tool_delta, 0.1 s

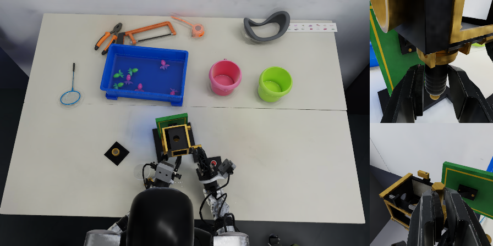R 53 934 259, -31 -51 80, -8 85 52, 13. L -20 959 263, 36 2 93, 93 3 -36, 25. Camera 1079, 1 94 35, 100 -1 0

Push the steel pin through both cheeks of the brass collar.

R491500502500500500487 L500500500500500500475
